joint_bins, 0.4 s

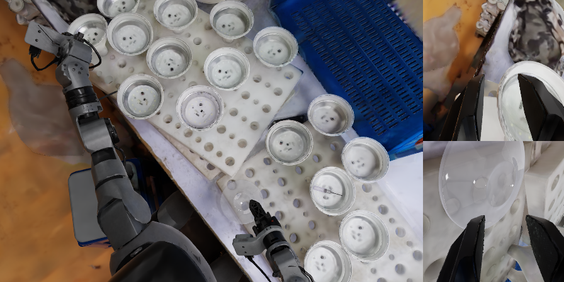R joints -47 -63 69 -25 -34 -11 24, 227 -17 45, 21 69 -69, 12 68 72, 37. L joints -27 75 56 57 -61 32 56, 112 613 146, -5 78 -62, 87 34 36, 30. Camera 132 43 849, 15 18 -97, 77 -64 0

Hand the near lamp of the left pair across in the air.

189 99 131 88 102 167 85 119 128 128 128 128 128 128 128 98
